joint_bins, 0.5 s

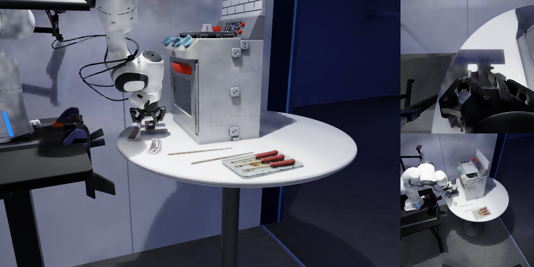R joints -51 52 45 -138 -19 173 101, 469 129 20, 6 52 -85, 99 -15 -3, 54. Camera 134 -1094 367, 41 86 -29, 90 -43 0

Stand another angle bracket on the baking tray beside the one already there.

116 142 132 130 133 124 111 159
